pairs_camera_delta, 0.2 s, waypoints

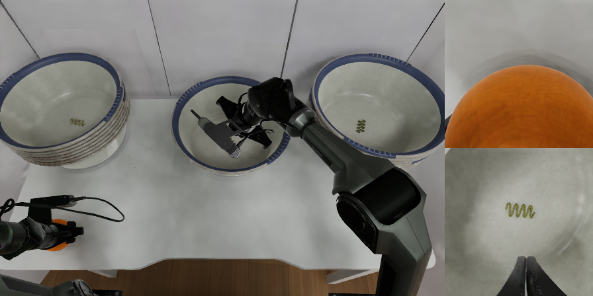R 39 -44 742, -17 23 96, -72 -69 4, 0. L -452 237 768, -22 28 93, 96 -8 25, 73. Camera 804, -1 -51 -86

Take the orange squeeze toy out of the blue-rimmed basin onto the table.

R: position x=-10 y=+3 z=+5 rotation rx=-1.0 ry=+0.3 rz=-4.3 | L: position x=+1 y=+2 z=+0 rotation rx=-0.4 ry=+0.1 rz=-0.3 grip=-11
